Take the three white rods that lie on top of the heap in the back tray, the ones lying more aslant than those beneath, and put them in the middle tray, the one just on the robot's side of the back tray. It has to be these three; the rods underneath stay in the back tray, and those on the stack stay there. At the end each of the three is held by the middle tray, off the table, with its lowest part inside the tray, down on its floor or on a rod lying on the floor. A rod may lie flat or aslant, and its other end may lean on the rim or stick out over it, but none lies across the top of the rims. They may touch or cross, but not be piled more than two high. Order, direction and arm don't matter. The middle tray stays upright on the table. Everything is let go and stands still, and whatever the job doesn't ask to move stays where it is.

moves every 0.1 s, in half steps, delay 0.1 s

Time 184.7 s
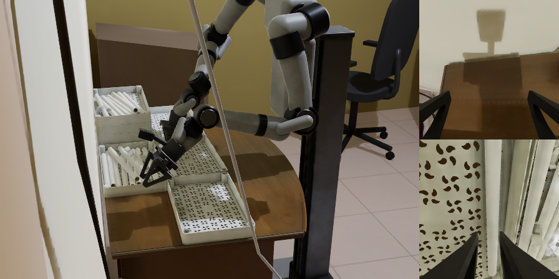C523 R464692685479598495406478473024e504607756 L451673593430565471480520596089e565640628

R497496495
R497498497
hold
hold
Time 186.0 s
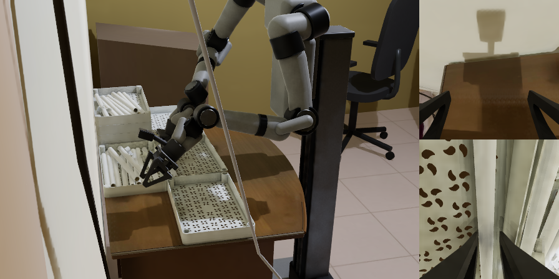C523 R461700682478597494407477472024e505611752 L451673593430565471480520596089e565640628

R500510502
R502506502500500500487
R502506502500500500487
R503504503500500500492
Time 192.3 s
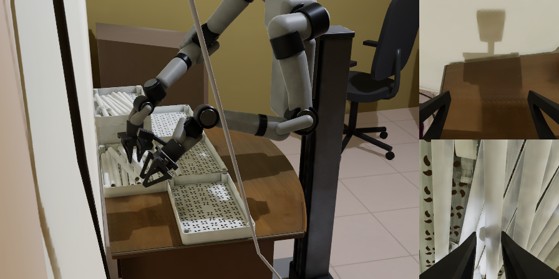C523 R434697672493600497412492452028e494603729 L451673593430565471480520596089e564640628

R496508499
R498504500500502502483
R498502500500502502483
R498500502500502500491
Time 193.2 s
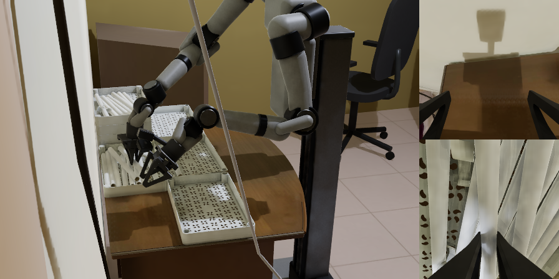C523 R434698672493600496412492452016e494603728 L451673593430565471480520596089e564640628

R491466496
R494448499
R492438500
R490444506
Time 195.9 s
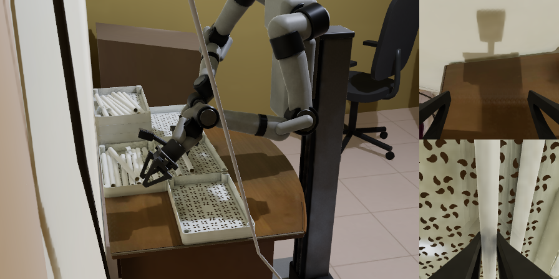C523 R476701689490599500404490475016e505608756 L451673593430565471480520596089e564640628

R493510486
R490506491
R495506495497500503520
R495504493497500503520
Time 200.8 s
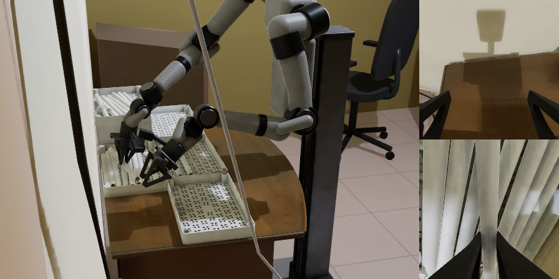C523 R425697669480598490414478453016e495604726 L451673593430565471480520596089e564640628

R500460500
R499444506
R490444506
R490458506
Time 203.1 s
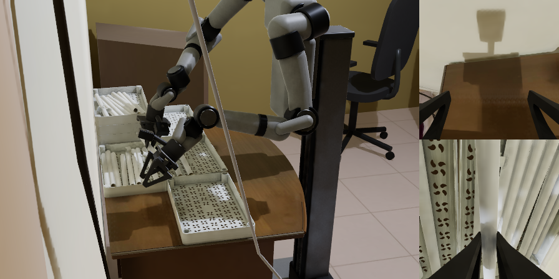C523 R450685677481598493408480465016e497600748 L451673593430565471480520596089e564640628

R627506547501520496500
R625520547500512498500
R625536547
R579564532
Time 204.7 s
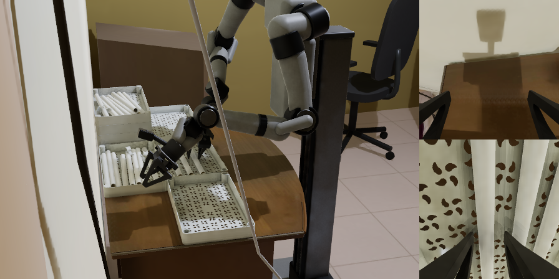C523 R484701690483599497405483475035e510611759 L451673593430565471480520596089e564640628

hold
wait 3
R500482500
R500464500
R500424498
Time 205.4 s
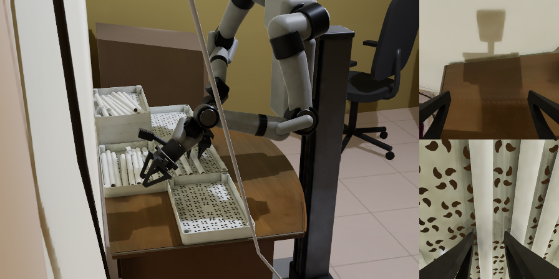C523 R484699688483598495405482475035e510611760 L451673593430565471480520596089e564640628

R499396506
R497408505
R496436507
R503474513
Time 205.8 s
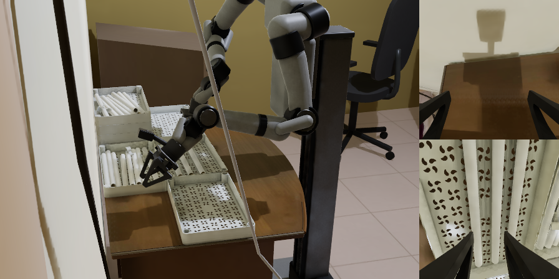C523 R482681687481598494405480475035e506602762 L451673593430565471480520596089e564640628

R510494509
R508502508
R508502508
R509502506
R509502506
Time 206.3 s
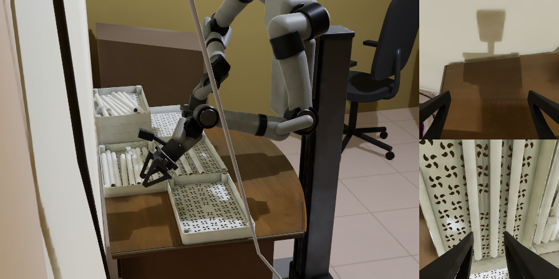C523 R482680688482598495405481475035e505600763 L451673593430565471480520596089e564640628

R505500503
hold
hold
hold
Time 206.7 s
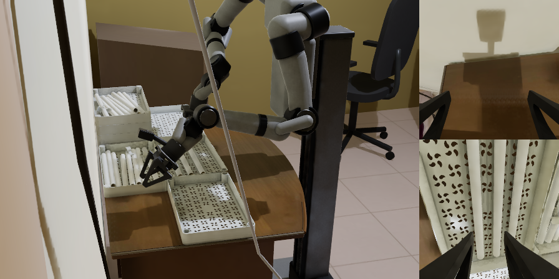C523 R483680688483598496405482475035e505600763 L451673593430565471480520596089e564640628

hold
hold
hold
hold
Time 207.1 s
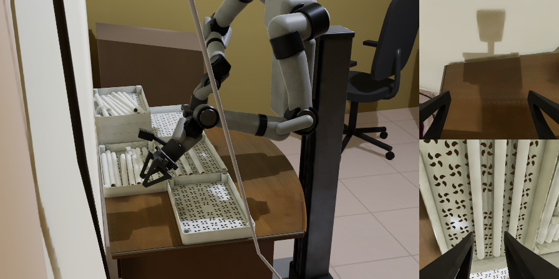C523 R483680689483598496405482475035e505600763 L451673593430565471480520596089e564640628

hold
hold
hold
hold
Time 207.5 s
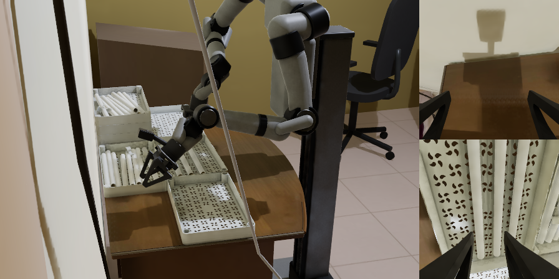C523 R483680689483598496405482475035e505600763 L451673593430565471480520596089e564640628

hold
hold
hold
hold
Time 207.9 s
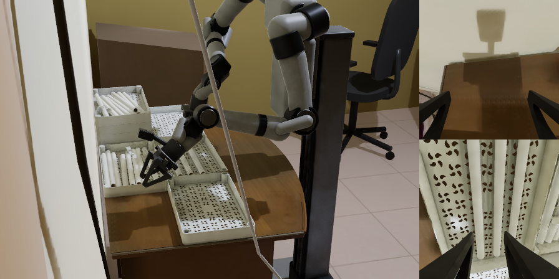C523 R483680689483598496405482475035e505600763 L451673593430565471480520596089e564640628

done
